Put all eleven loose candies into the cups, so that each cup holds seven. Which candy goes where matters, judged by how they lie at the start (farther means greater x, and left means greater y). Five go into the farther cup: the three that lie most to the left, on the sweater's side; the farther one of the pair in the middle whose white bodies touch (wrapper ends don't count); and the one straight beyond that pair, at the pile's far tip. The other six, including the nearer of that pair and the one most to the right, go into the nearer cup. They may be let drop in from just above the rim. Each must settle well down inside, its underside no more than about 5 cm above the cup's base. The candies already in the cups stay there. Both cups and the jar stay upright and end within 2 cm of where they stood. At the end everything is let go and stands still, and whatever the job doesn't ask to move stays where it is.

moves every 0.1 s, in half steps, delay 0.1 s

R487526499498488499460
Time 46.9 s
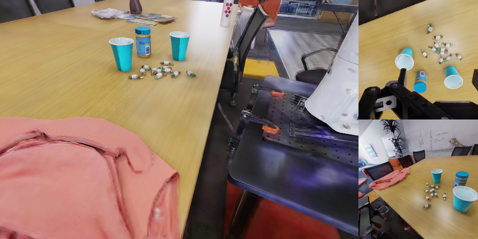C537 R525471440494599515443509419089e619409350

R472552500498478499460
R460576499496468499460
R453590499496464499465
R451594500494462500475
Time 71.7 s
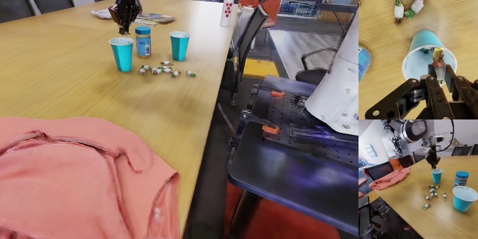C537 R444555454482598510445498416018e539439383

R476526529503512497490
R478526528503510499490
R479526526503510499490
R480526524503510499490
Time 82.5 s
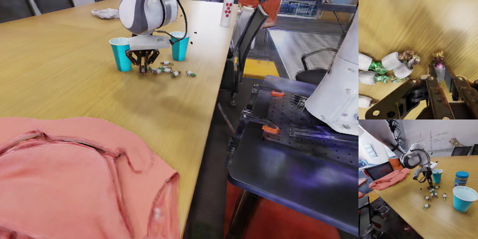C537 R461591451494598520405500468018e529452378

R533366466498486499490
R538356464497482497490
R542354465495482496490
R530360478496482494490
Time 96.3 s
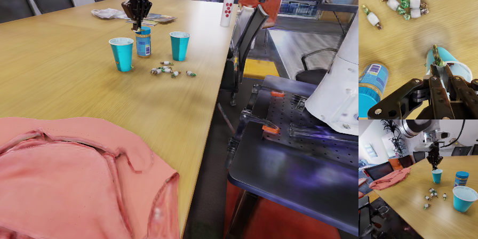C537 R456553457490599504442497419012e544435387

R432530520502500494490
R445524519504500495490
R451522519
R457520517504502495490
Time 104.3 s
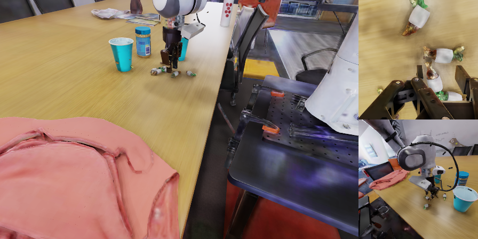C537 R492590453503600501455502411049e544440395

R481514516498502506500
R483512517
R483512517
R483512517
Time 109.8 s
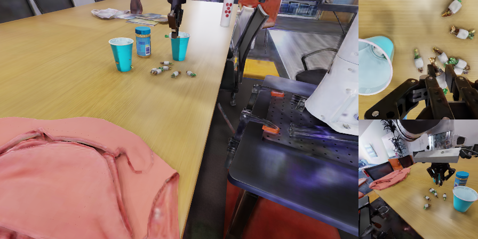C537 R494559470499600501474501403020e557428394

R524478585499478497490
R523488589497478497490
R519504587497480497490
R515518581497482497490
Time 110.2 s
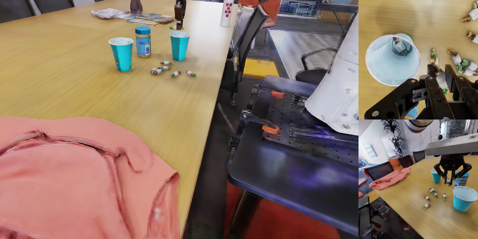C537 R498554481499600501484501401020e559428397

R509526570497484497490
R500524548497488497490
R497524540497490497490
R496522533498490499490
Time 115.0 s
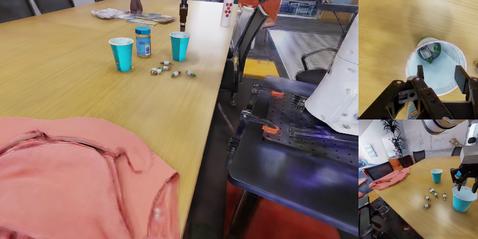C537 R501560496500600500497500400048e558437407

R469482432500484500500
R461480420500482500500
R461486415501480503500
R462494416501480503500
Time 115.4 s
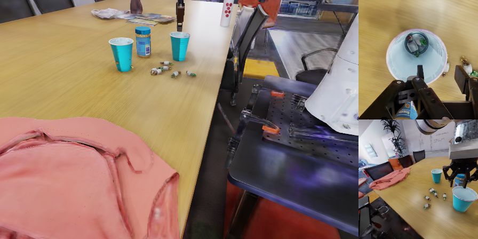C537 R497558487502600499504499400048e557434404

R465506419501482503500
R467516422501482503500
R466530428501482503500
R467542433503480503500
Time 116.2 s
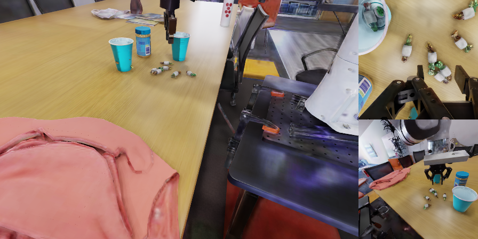C537 R488566464502600499523499403048e555431397

R481600499501484503500
R484600509502488505500
R484580513502492505500
R483568517
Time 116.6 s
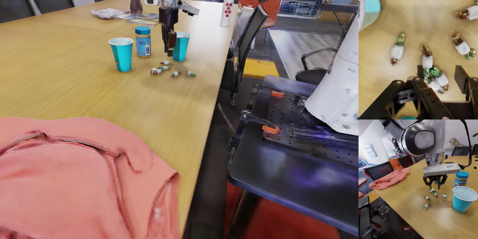C537 R488578461502600500530499405048e551436399

R482556519
R479550520
R479546520
R479544520
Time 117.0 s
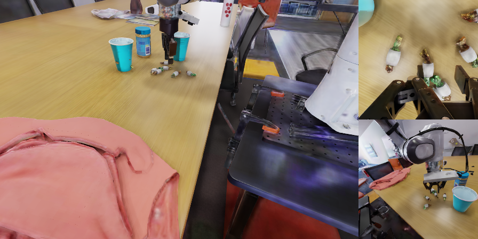C537 R488584461502600500531500405048e549440401

R479536520
R481532520
R482532519
R482530519
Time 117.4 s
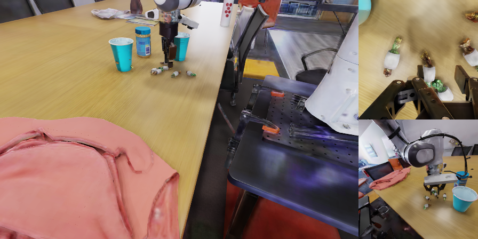C537 R488588461502600500531500405047e547442402

R483532517
R483530515
R483526517
R483522517
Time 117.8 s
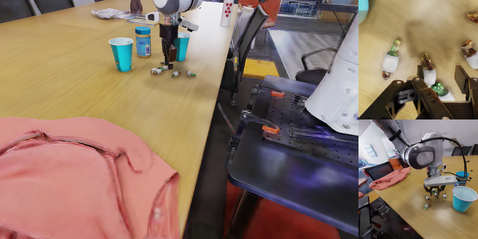C537 R488590461502600500531500405047e547443402

R483518517
R481516516
R481516516
R483516517
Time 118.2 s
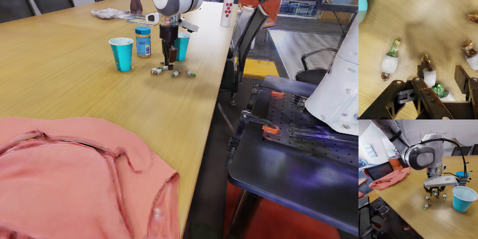C537 R488590461502600500531500405047e547444403

R485516516
R491512512
R493508506
R496502500
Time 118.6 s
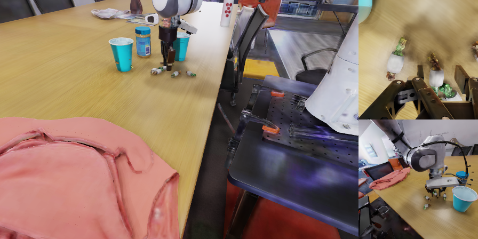C537 R486592463500600500531500405047e547446405

R496498499
R499496497
R503496497
R503496497
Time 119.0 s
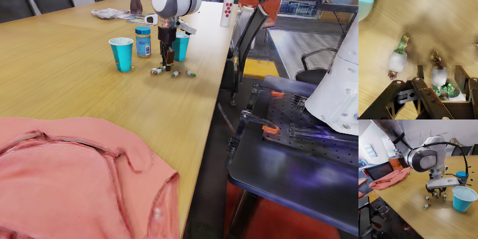C537 R485593463500600500531500405047e546447405

R505496498
R505496498
R505496498
R503496497
R503496497
R503496497
R505496498
R505496498
R503496497
R503496497
R503496497
R503498497
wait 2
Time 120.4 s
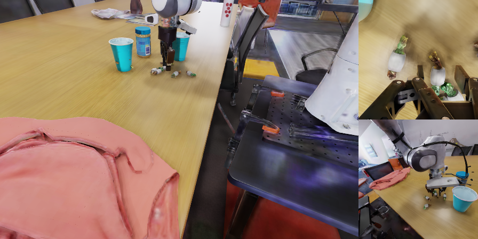C537 R486592463500600500531500405047e547446405

hold
hold
hold
R499500502501502498460
R499500502500502500460
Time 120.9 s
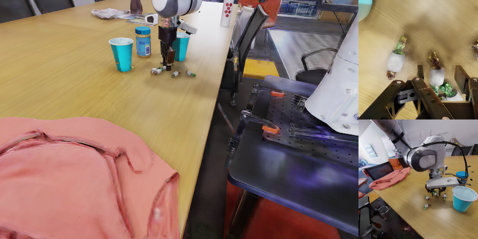C537 R486592462500600500532500405046e547446405

R499500502498502499460
R500500500498502499466
R499500502498502499476
R497500501500502500483
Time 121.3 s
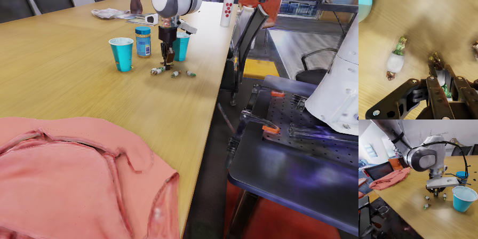C537 R486592462500600500532500405018e546446405

R497500503500502500483
R497500503500502500483
R497500503
R497502503
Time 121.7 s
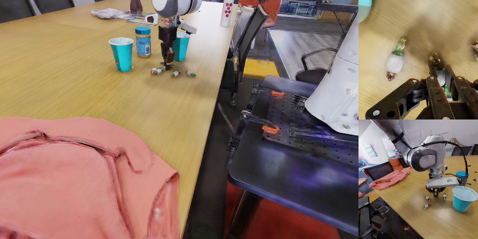C537 R486592462500600500531500405018e546446405

hold
hold
R501464503
R502424505
R506388513501502498490
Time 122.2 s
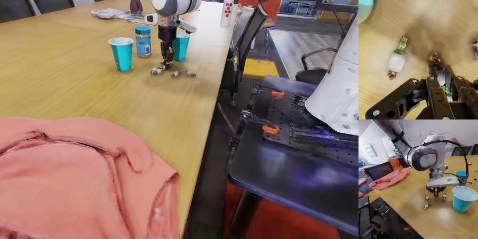C537 R486591463501600500530500405018e547445404

R512364520501504496490
R520360530502506494490
R528366537502506494490
R533388546502506494490
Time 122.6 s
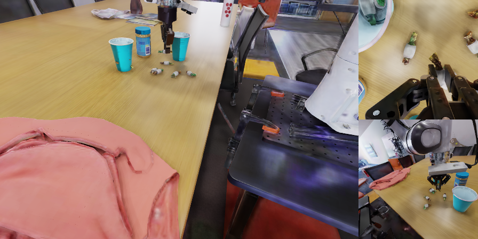C537 R486573467502600500528499404018e552437401

R534408550502506494490
R535432559502506494490
R534446565502504494490
R535464574502504494490
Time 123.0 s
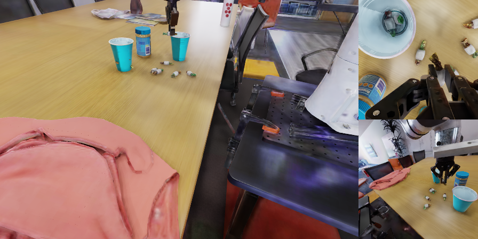C537 R491558475504600500524499403018e557431399

R535474581502502494490
R525488562
R519506561501498496490
R516520558
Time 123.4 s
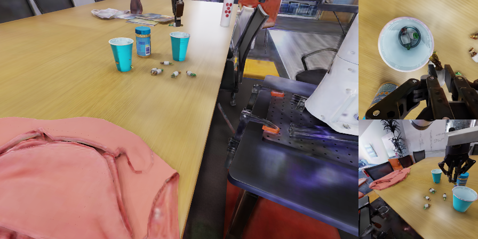C537 R496552484506600501520500402018e558431401

R514528557501496496490
R509526547
R507528542
R506528535501496498490
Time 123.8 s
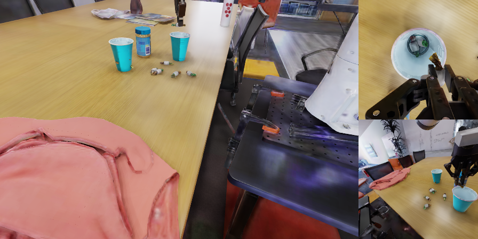C537 R499554490507600501518500402018e558434404

R504528532
R505528530
R504526527
R504524527
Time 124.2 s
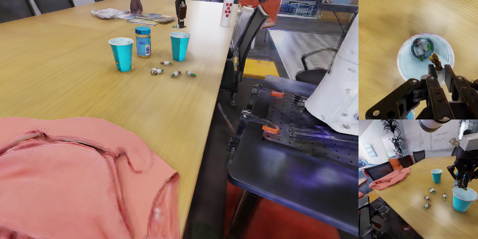C537 R500556493508600501518500402018e557436406

R502524527
R503524525501496498490
R500520522501496498531
R500516517500494500531
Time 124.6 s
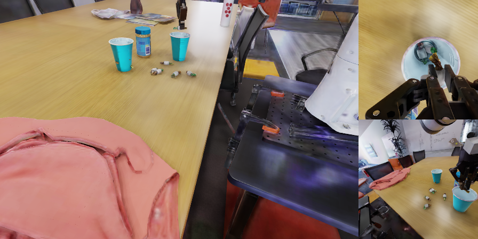C537 R501558495508600501517500401018e557438407

R497514514500494500530
R498512510500494500520
R498510510500494500511
R500512511
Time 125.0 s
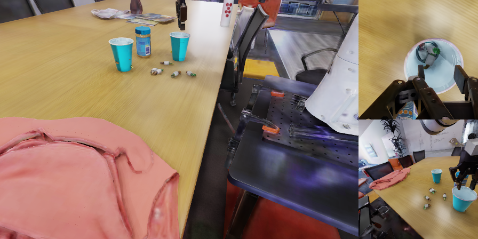C537 R501558496509600501517500402047e556439408

R501510509
R500508506
R499504504
R496502500
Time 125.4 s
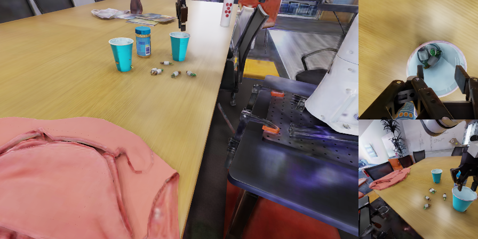C537 R501560497509600502519500402048e556440409

R496498499
R496498499
hold
hold
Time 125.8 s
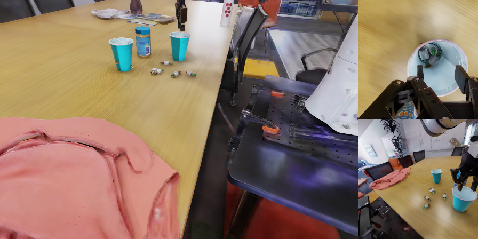C537 R500560497509600502520500402048e556440409

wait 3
R485488479
R466476461501504498500
R451466444
R444458430501506496500
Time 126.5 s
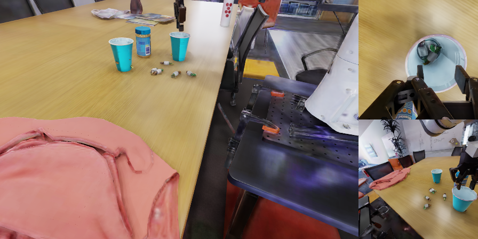C537 R498559495508600501520500402048e556440408

R442460423500508494500
R445466422500508494500
R449486424500508494500
R451504429502510494500
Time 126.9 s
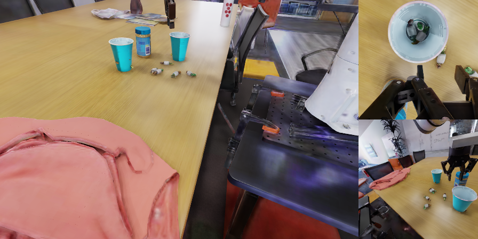C537 R487555486509600502519500402048e553438404

R464532440502510494500
R474556451500510494500
R490580470500508494500
R500596489502508494500
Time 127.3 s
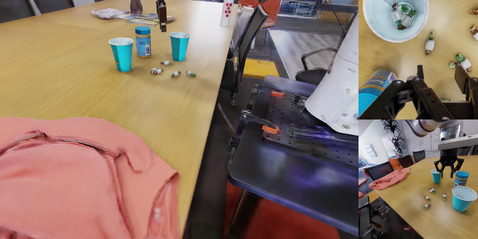C537 R481558477511599501517499401048e550439402

R507602505504508495500
R510600513506508496500
R510596517505508498500
R510586519505508498500
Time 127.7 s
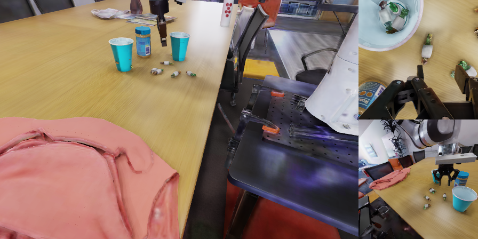C537 R482572475513599500515498401048e546445404

R507564520504506500500
R504554517504506500500
R503546514504504500500
R502542512504504500500
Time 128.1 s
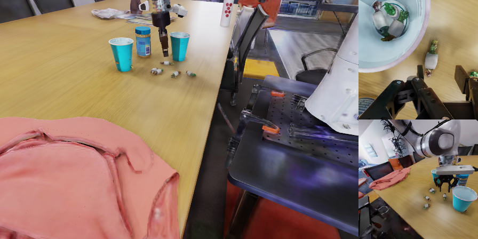C537 R484583476514599500514498401048e544451406

R500538511504504500500
R500534511504504500500
R500524511504504500500
R500520511504504501500
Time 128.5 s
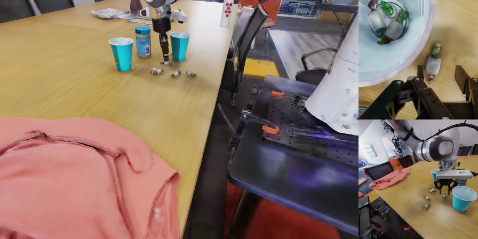C537 R484588476514599500514498401048e543454407

R501520509504504501500
R501520507504504501500
R502520505
R503520503
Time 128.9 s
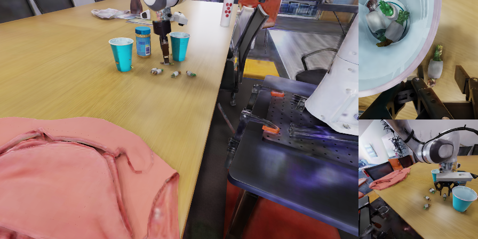C537 R485590477514599500514498401048e543455408

R500516504
R500510504
R500506504
R500504504
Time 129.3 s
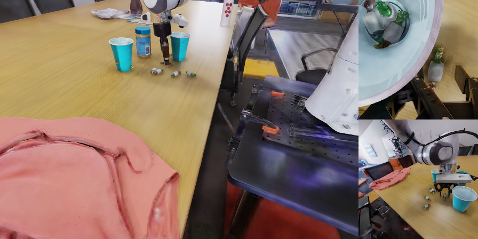C537 R485592477514599500514498401048e543456408

R500504504
R500504504
R500504504
R501504503
hold
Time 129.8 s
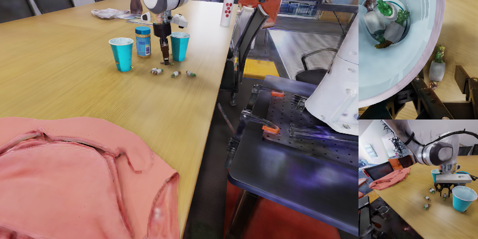C537 R485592477514599501513499401048e543456408

hold
hold
hold
hold
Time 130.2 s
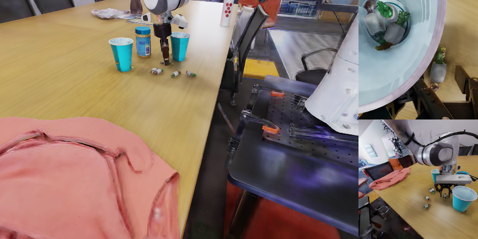C537 R485592477514599501512500401048e543456408

hold
hold
R499498497501500498460
R499498497501500498460
R499498497501500498460
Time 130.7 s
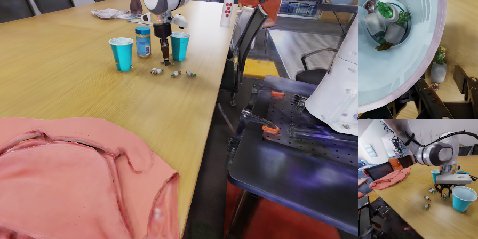C537 R485592478514599502512500401040e542456408

R501500498500500500466
R503500499500500500475
R502500501500500500485
R502500501500500500488
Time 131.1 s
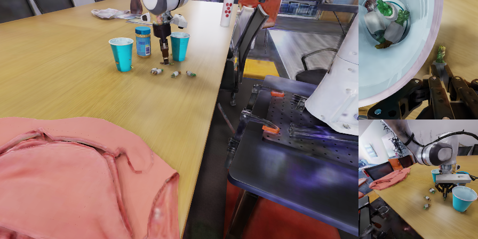C537 R485592477514599502512500401013e542456408

R503500499500500500488
R501500498498500499488
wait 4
R492464493
R486428488
R480392486
R476366484
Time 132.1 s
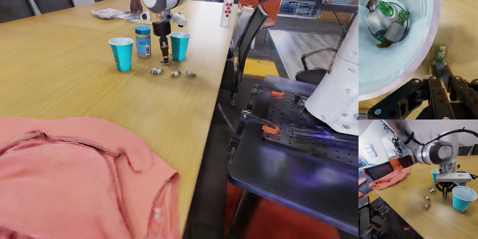C537 R484589477514599502512500401013e543455407

R486356488499510502490
R496356490499518502490
R514368501499528504490
R528378511499534504490
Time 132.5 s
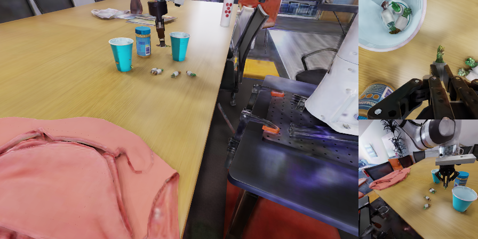C537 R480570477514599501507500400013e546446404

R544404524498536506490
R552426532498536506490
R560458539498534506490
R562480544498534506490
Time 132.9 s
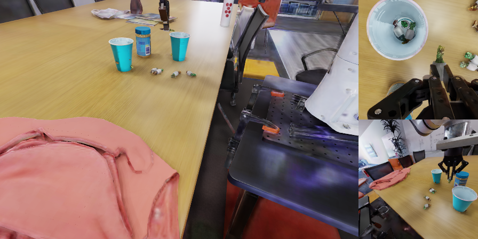C537 R485556483512599500491501400013e550439403

R556500542498532506490
R547510538498528506490
R535512531498524506490
R518512520498516506490
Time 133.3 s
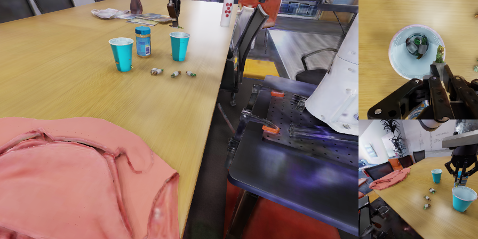C537 R494555490511599498476501403012e553439405

R510514519500512506490
R504516517500512504490
R503516520502512505490
R502516522502510505490
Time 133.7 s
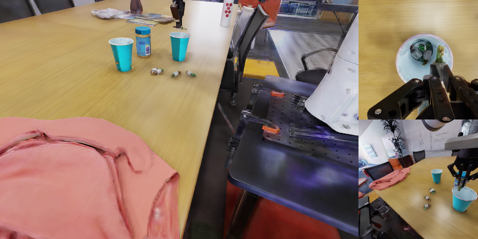C537 R498556492511599497470500405012e554439406

R502514522501510507490
R501514524501510507490
R501512524502510505490
R499510523502508505490
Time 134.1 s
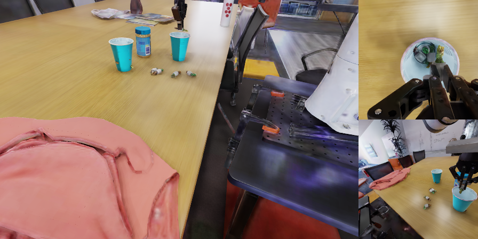C537 R500558494510599497466500406012e554440407

R494508519502506505535
R490506515502504505535
R488504513502502505534
R488502513500502504525
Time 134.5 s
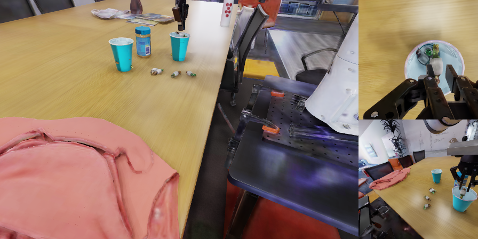C537 R501559495510599497464500407028e554441408

R488502513500502504515
R488502513500502504506
R492502510
R494502509
